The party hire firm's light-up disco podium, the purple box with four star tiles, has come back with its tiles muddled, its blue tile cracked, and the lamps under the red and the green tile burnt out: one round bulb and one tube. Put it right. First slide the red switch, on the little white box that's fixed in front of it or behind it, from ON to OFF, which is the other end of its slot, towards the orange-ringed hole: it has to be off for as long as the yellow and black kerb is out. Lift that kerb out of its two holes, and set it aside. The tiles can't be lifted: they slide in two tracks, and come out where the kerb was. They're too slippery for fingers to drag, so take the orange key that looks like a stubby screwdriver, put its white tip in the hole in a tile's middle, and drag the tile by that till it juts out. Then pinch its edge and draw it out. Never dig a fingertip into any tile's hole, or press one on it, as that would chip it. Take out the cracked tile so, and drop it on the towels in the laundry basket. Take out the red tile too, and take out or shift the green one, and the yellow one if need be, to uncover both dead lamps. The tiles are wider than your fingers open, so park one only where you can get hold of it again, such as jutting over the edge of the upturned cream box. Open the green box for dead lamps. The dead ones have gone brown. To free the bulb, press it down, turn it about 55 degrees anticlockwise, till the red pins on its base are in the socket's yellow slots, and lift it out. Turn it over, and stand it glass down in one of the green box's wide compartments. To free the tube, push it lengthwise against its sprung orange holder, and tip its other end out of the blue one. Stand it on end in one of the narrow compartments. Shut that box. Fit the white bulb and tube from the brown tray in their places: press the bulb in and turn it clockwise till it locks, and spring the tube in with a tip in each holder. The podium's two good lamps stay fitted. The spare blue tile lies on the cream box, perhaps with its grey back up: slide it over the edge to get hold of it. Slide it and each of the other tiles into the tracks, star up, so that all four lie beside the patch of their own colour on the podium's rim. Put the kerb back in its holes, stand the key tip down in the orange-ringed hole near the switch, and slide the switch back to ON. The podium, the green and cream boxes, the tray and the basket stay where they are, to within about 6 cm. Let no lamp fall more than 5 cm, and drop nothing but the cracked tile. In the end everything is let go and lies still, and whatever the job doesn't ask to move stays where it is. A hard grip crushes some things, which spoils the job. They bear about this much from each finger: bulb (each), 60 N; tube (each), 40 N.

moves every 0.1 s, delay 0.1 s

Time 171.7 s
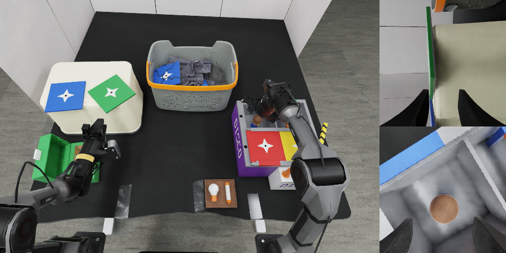C560 R571681372510596527585506448057 L428664352513513598498599487028

hold
R501502501498500500500
R503505503497500500500
R505514505493500500500
R505522506491500500500
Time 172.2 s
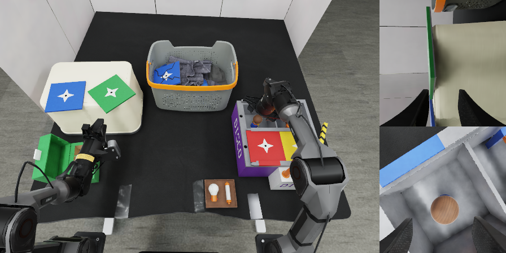C560 R571681372510596526585506448057 L428664352513513598498599487028

R504522504491499500500
R503520501494500500500
R502517500496500500500
R502515500
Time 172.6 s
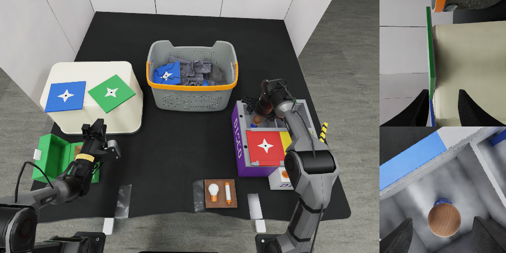C560 R572686374511598519585501448057 L428664352513513598498599487028

R502515501
R502515501
R503515501
R503515500
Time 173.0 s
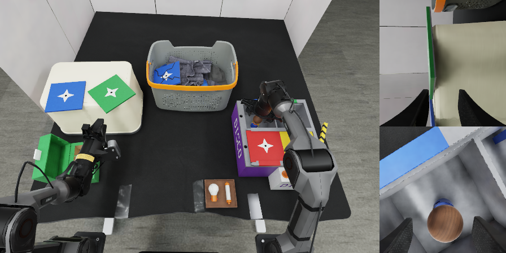C560 R572689374511598518585500448057 L428664352513513598498599487028

R503515500
R502512500
R502510500
R502508500
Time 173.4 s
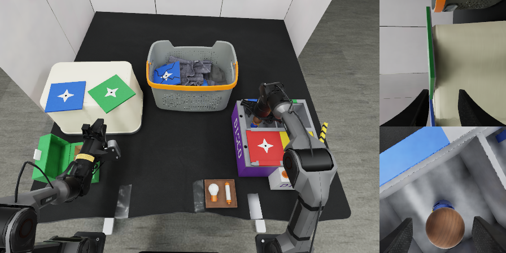C560 R572691374510598518585501448057 L428664352513513598498599487028

R502508500
R502508500499500501493
R502506500499500501493
R502504500499500500486
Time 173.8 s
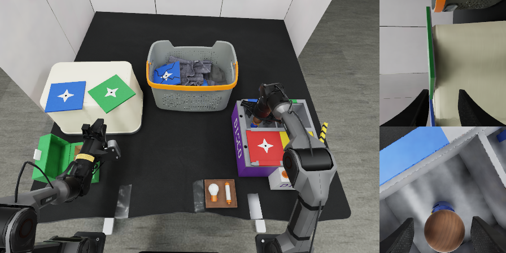C560 R572692374510598518585500448053 L428664352513513598498599487028

R500501500500500500486
R499500500500500501486
R499500500500500501486
R499500500500500500486
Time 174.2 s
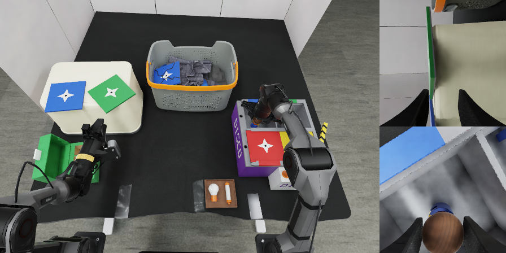C560 R573693374510598517585500447038 L428664352513513598498599487028

R499500500500500500493
R499500500500500500493
R499500500500500500493
hold
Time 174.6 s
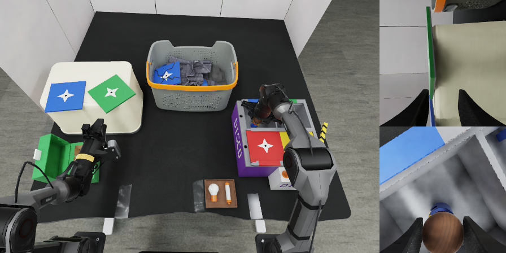C560 R573693374510598517585501447037 L428664352513513598498599487028

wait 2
R500502500
R500505500
R500505500
R500505500
R500503500500498500490
R500502500500496500490
R499502500500487500490
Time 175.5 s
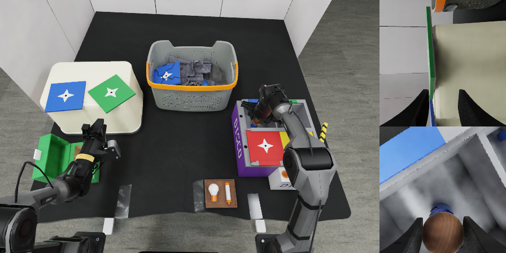C560 R573694374510598518585501448037 L428664352513513598498599487028

R499502500500479500490
R499501500500471499490
R499501500500467499490
R498501500500464499490
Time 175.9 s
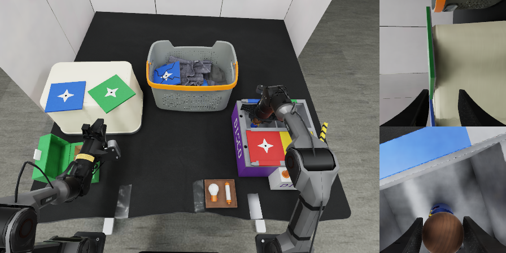C560 R572694374506598519595500469037 L428664352513513598498599487028

R498501500501463499490
R498501499500463499490
R498502499500463499490
R499501499500464499490
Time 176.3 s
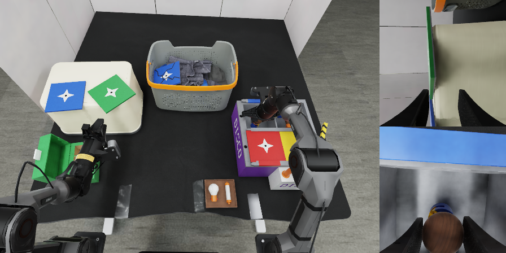C560 R571694374498598520599500510037 L428664352513513598498599487028

R499501499500465499490
R499502499499472499490
R500503499499480499490
R500503499499489500490
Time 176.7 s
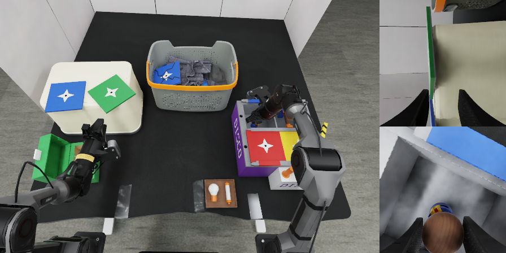C560 R571693373491598519590500544037 L428664352513513598498599487028

R500503500499494500490
R500503500499494499490
R500502500500494498490
R500496499500494498490
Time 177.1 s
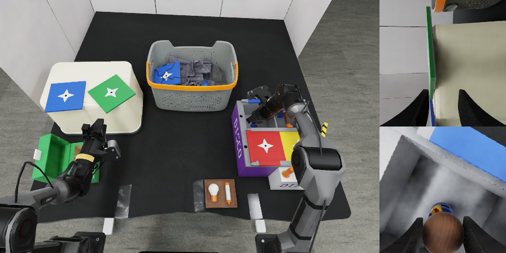C560 R571693373490598518589501546037 L428664352513513598498599487028

R500490499500494498490
R500483499500494498490
R500477500501494498490
R500474500501495498490
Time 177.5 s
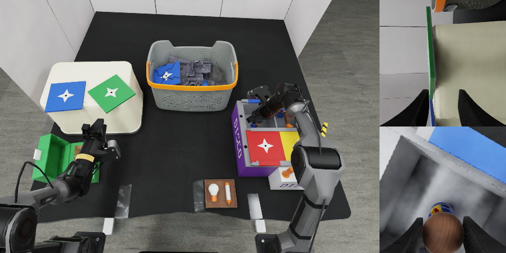C560 R571693373489598516589502546037 L428664352513513598498599487028

R500471499502495498490
R500472499503495498490
R500472499504495498490
R500472499504495498490
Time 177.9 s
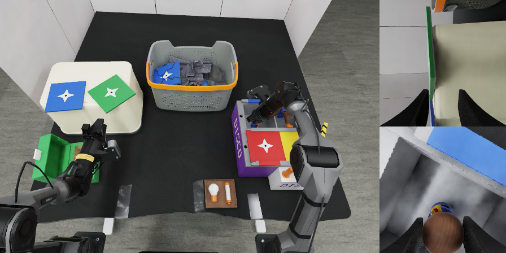C560 R571693374489598514589503546037 L428664352513513598498599487028

R500472499504495498490
R500472499504495498490
R500472499504495498490
R500474499504495498490
R499475500504495499490
R499477500504496499490
R499477500504497500490
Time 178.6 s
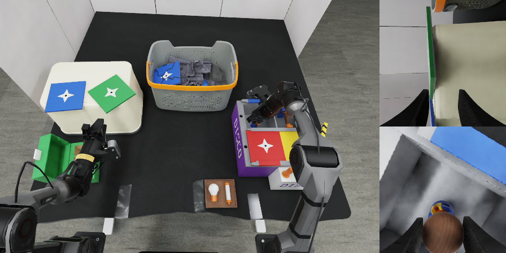C560 R571693373490599514588502548037 L428664352513513598498599487028

R499478501504497500490
R499478501504498500490
R499478501504498500490
R499479501504498500490
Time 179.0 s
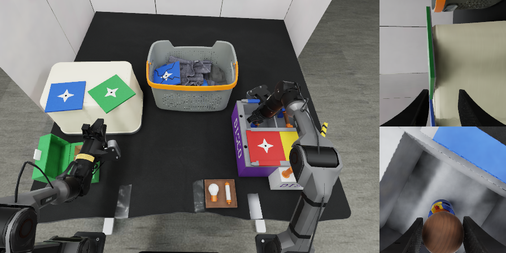C560 R571693373490599513587502549037 L428664352513513598498599487028

R499479502504498500490
R499481502504499500490
R499484502503499500490
R500503504501504501490
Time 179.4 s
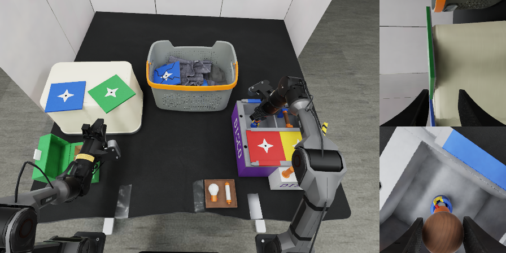C560 R571680373490598519584497555037 L428664352513513598498599487028

R500539503494507502490
R500547502491508502490
R501538502493507502490
R501524502496505501490
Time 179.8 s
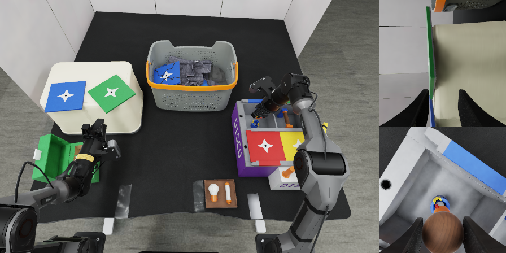C560 R570681373490598519584498553037 L428664352513513598498599487028

R501511502
R500503501
hold
hold
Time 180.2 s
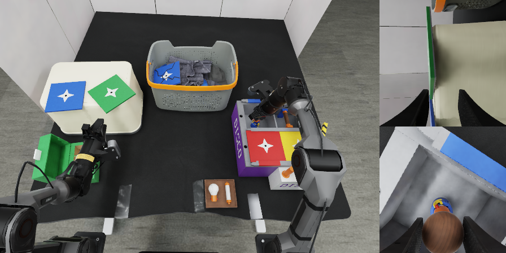C560 R570686373490598517586500551037 L428664352513513598498599487028

hold
R498489503503500501490 L505499492500503499510
R497477506506500502490 L511497484500505498510
R492454511513500504490 L532499475499515492505
R486431515519501505490 L552503470497525487500
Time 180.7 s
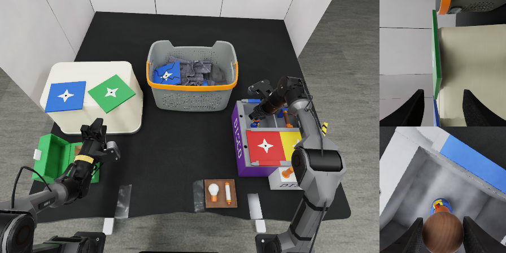C560 R570684374490598519586499551037 L430662349516511598499599489037

R471422515521501511490 L566500494496532484500
R458424513519500516490 L572493519497535483500
R441439506513499522490 L557498528496528486500
R431450500508498525490 L540508524494520490500
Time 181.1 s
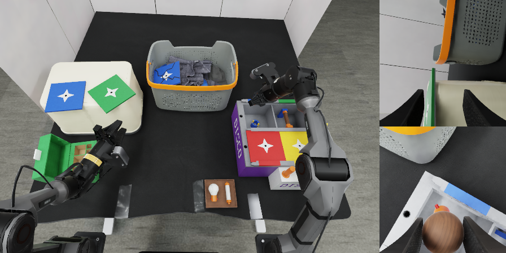C560 R562663380480590538587499549037 L449661349547510587510598483038

R424460492503498528490 L522513511494511495500
R420465488499498530490 L512512502496506497500
R419472482494498532490 L507507498498503498500
R418479477489498533490 L505504498
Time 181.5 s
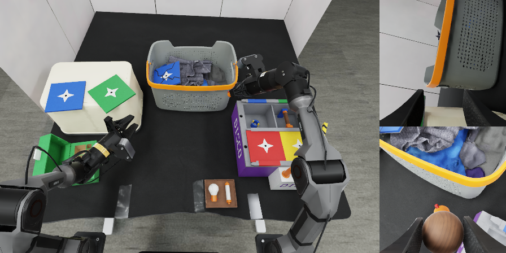C560 R537653379454580539583524550037 L456663353558511581514596477038

R419486472483498533490 L505503498
R420491470479498532490 L504503498
R422497469474499532490 L504503498
R423504469469499532490 L503503498
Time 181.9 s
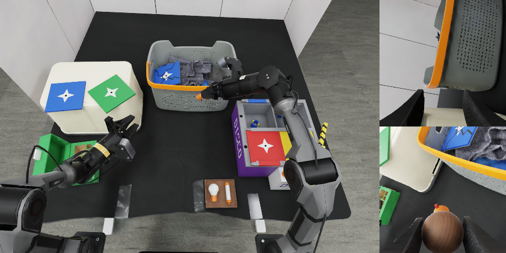C560 R510648371427563526568560542037 L456663353558511581514596477038

R425509471465501530490 L503503498
R427511473462502529490 L502502498
R430516479460503527490 L501502498
R432520483459504526490 L501501499
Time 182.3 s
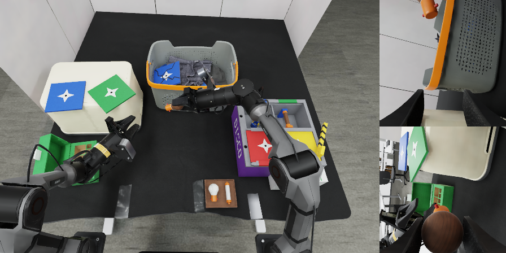C560 R484653362409541507542590511037 L457664353559510580515596477038

R443524491464505521490
R453525497470504516490
R472517500481503510490
R485507501490501506490
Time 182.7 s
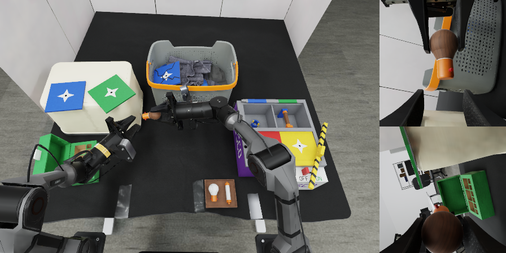C560 R466663360403522502521593471037 L457664352559510580515596477038

R494496501497500504490
R497491500500500503490
R498490499501499503490
R498491498501499503490
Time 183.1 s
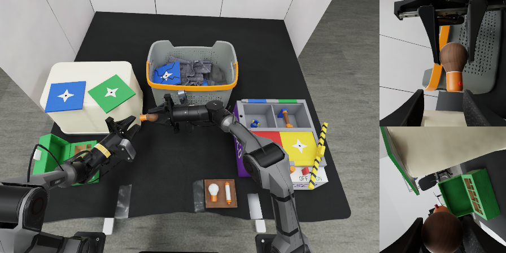C560 R464666361402520502518592465037 L457664352559510580515596476038

R498491498501499503490
R498491498501499502490
R498492498
R498493497
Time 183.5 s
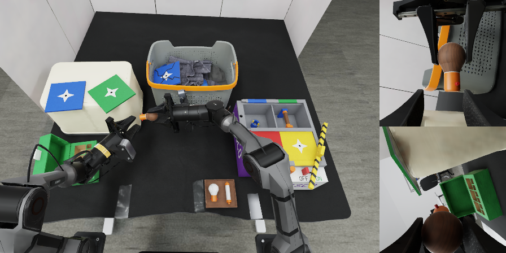C560 R464665361402519502517592465037 L457664352559510580515596476038

R499495497
R499497497
R500497498
R500497499
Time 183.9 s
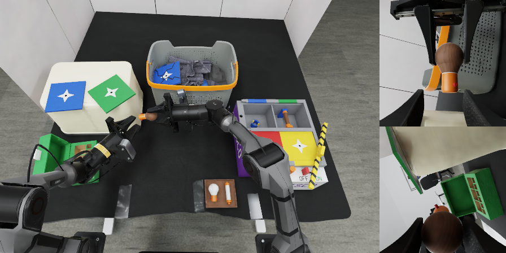C560 R464665361402519502517592465037 L457664352559510580515596476038

R500497500
R500498500
hold
hold
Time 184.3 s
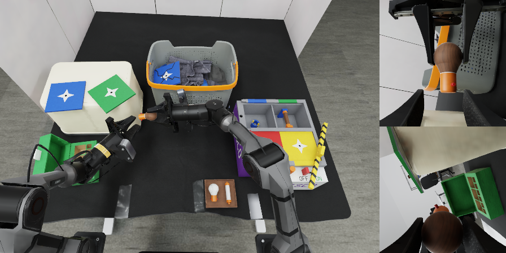C560 R464664361402519502517592466037 L457664352559511580515596476038

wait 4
L502502504499501500500
L504503508
L507504513498502499500
L508502516498502498500
L508501515
L507501513499501499500
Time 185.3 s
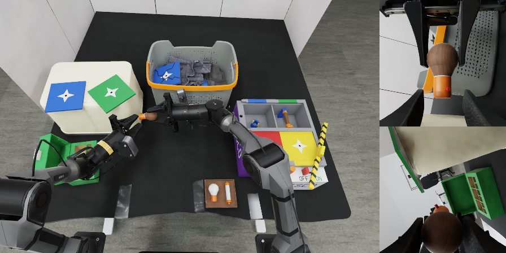C560 R464664360402519502517592466037 L459666355561513578515595473038

L505501511499501499500
L502499509
L503499509
L504499509500501499500
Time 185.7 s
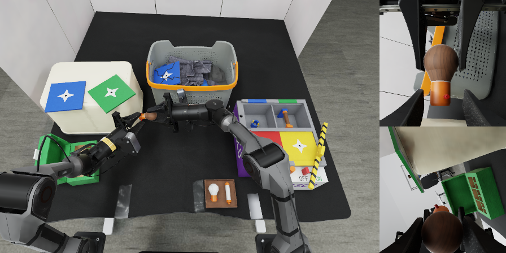C560 R464664360402519502517592466037 L461667358562513578516594471038

L505500510
L503499508
L502498506
L501498504
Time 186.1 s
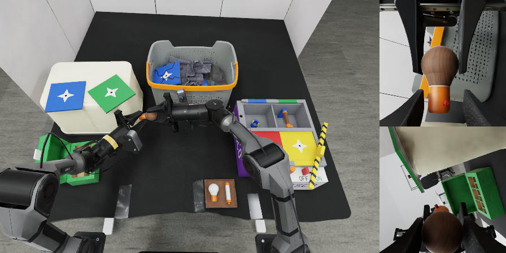C560 R464664360402519502517592466037 L462667360562514577516594470038

L500498504
L500497503
L500497503
L500498503
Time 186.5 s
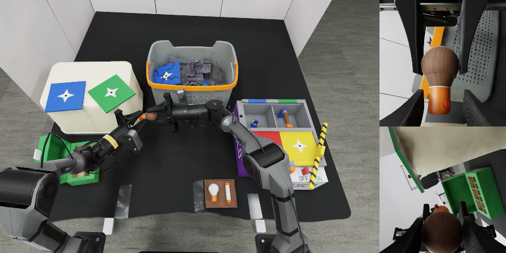C560 R464664360402519502517592466037 L463667360562513577516594470038

L500499502500500500493
L500500501500500500493
L500500500500500500486
L500500500500500500486
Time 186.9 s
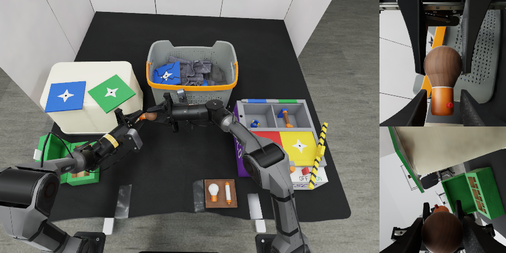C560 R464664360402519502517592466037 L463667361562513577517594471029

L500500500500501500486
L500500499500500500489
L500500500500500500493
L500500500500500500493
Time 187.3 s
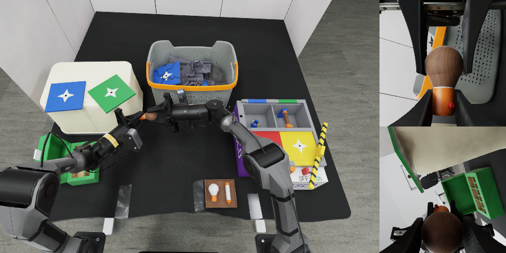C560 R464664360402519502517592466037 L463667361562513577517594471020

L500500500500500500493
hold
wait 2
R500500500501500501522
R500500500501500501522
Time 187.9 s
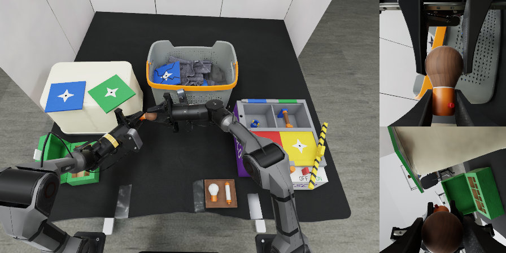C560 R464664360402519502517592466041 L463667361562513577517594471020

R500500500501500500514
hold
hold
hold
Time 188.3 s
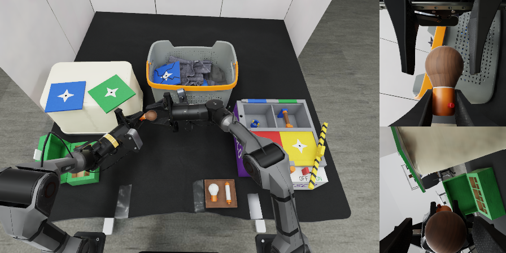C560 R464664361402518502516593466058 L463667361562513577517594471020

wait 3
R508500500
R516499501
R531492500502500499493
R544486500503500498493
R560486500511501491486 L499501499499500501490
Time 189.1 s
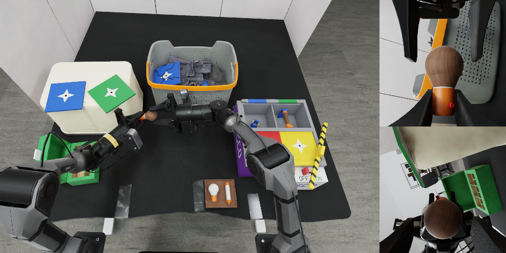C560 R469662359402519501517593467054 L463667361562513577517594471020

R570488500517501483486 L499502498498500502490
R577498505521501476490 L494510491493499511490
R580507511522501472500 L488516483489497519490
R581514517521502470500 L472518472485493530490
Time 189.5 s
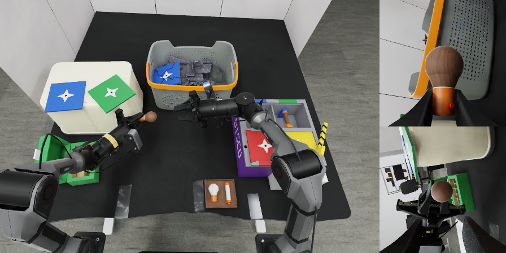C560 R491657359407536507535592484038 L461669360561521577510594467019

R582517520519503470500 L458519463482489537490
R582518522517503471500 L441512460483485540490
R582518523515504471500 L431505460485482540490
R581517524513504471500 L423500465486478539490
